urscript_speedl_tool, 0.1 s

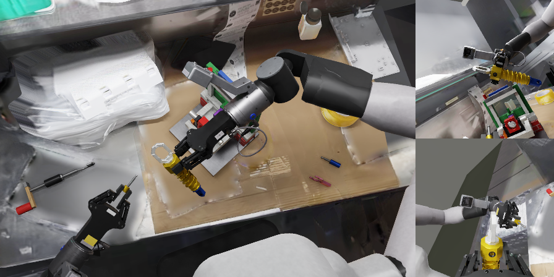R -61 798 206, -76 21 -61, -32 70 64, 32. L -178 883 162, 61 -20 76, 75 46 -48, 11. Camera 1099, 0 95 30, 100 0 0

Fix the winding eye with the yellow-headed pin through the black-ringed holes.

speedl(in_tool([0.000, 0.000, 0.000, 0.00, 0.00, 0.00]), a=5) # right
rq_move(255) # right
speedl(in_tool([0.194, 0.017, 0.135, -0.42, 0.36, 0.60]), a=5) # left
rq_move(255) # left
